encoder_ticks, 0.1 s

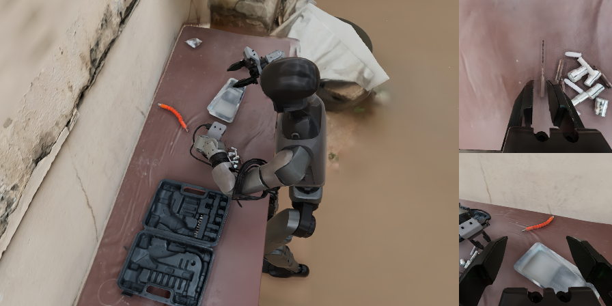R joints -8 -20 -59 -34 5 53 81, 237 -277 185, 87 39 -29, 39 -92 -7, 82. L joints -66 18 -58 16 1 38 -64, 254 -63 20, -14 -49 -86, -96 28 0, 17. Camera 73 674 1119, 10 -55 -83, -98 -19 1
1957,1816,1381,1662,2109,2654,2965,82,1302,2257,1388,2229,2059,2476,1319,17

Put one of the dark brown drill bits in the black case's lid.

1957,1816,1381,1662,2109,2654,2965,82,1311,2251,1381,2248,2062,2456,1325,16
